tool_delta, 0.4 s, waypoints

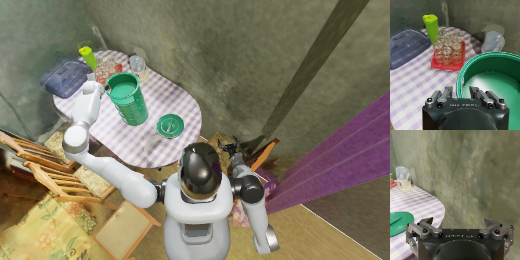R 212 1244 618, -21 27 94, 98 3 21, 102. L -588 1078 895, -18 72 67, 97 0 26, 35. Camera 1470, 1 88 47, 100 -1 0

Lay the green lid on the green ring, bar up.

L486527454500501499509
